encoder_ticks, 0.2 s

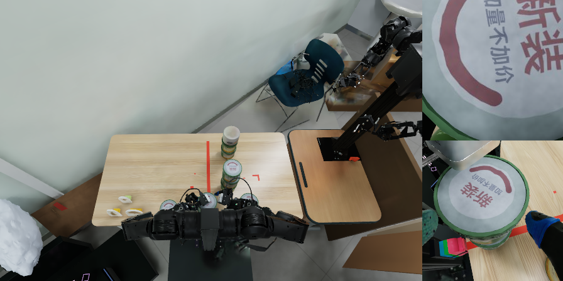R joints -9 66 -44 126 28 18 -7, 146 -26 206, 24 83 -50, 96 -28 -1, 88. L joints -8 -52 65 130 -27 9 49, 142 26 146, 27 -49 -83, -88 -48 0, 84. Camera -153 18 1322, 51 -3 -86, -3 -100 2
1946,2798,1553,3479,2363,2252,1967,88,1961,1462,2790,3523,1741,2148,2606,84

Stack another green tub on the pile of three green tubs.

1947,2809,1561,3485,2380,2247,1967,66,1944,1472,2783,3524,1726,2139,2624,62
